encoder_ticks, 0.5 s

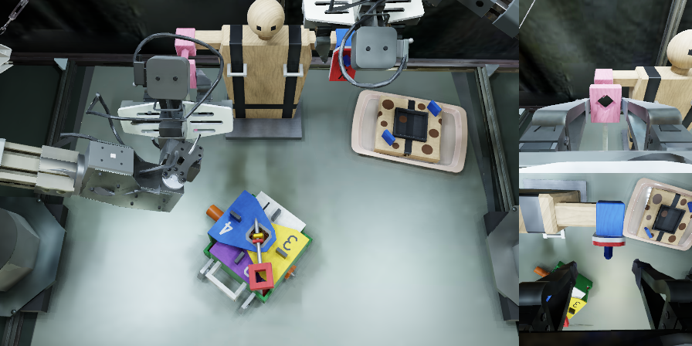R joints -36 19 -30 2 102 -127, 256 -100 256, -4 -1 -100, 5 -100 1, 61. L joints 3 3 27 77 80 -119, 228 145 237, 96 2 -26, 2 -100 0, 36. Camera -176 27 808, 40 0 -92, 2 -100 0
1638,2268,1705,2074,3207,604,61,2088,2085,2361,2928,2961,692,36

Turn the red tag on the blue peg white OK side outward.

1635,2266,1708,2073,3206,605,62,2096,2092,2365,2941,2961,691,0
